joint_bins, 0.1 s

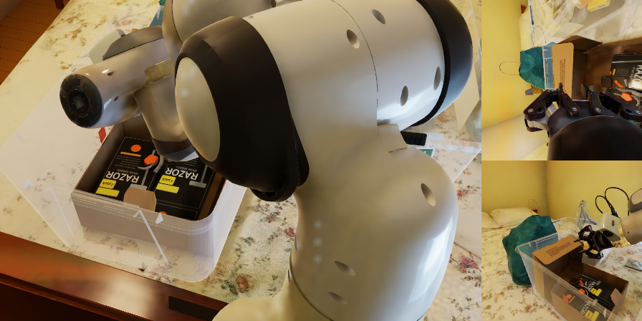R joints -5 7 54 -132 -99 139 35, 487 402 280, 84 5 -54, -54 -3 -84, 50. Camera -208 9 936, 62 23 -75, 36 -93 0

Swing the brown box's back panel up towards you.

129 130 128 128 124 126 130 145
